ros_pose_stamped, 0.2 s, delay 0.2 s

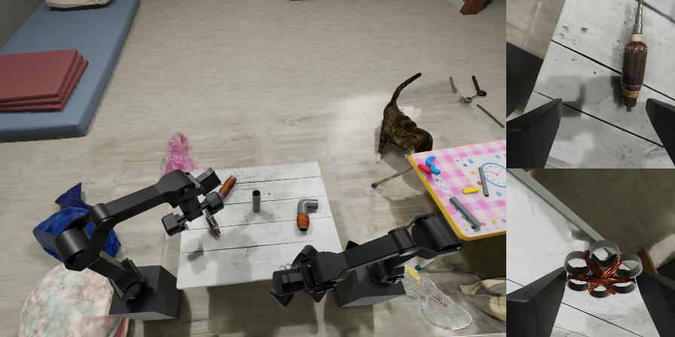R 10 -98 36, 26 24 -93, -70 71 -1, 54. L 175 189 102, 0 1 -100, 46 -89 -1, 69. Camera -167 13 902, 56 -2 -83, -6 -100 -1
right_pose: {position: {x: 0.0096, y: -0.0976, z: 0.0358}, orientation: {x: -0.373, y: 0.910, z: 0.065, w: 0.170}}
right_gripper: {position: 0.0542}
left_pose: {position: {x: 0.1753, y: 0.1886, z: 0.1024}, orientation: {x: -0.971, y: -0.239, z: -0.001, w: 0.005}}
left_gripper: {position: 0.0687}

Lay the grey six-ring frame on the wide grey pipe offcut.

right_pose: {position: {x: 0.0097, y: -0.0974, z: 0.0444}, orientation: {x: -0.373, y: 0.910, z: 0.066, w: 0.170}}
right_gripper: {position: 0.0498}
left_pose: {position: {x: 0.1753, y: 0.1887, z: 0.1026}, orientation: {x: -0.971, y: -0.240, z: -0.001, w: 0.005}}
left_gripper: {position: 0.0702}
